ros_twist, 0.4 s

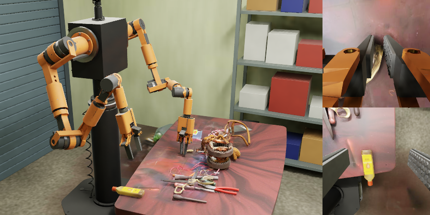R 370 -417 226, 25 -2 -97, -6 -100 0, 73. L 439 58 27, -3 -17 -99, -99 14 1, 13. Camera 938 -1681 939, -32 88 -34, 94 34 0

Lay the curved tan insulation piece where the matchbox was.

right_twist: {linear: {x: 0.000, y: 0.000, z: 0.000}, angular: {x: 0.00, y: 0.00, z: 0.00}}
right_gripper: {position: 0.073}
left_twist: {linear: {x: -0.002, y: 0.004, z: 0.009}, angular: {x: 0.00, y: 0.01, z: 0.00}}
left_gripper: {position: 0.011}
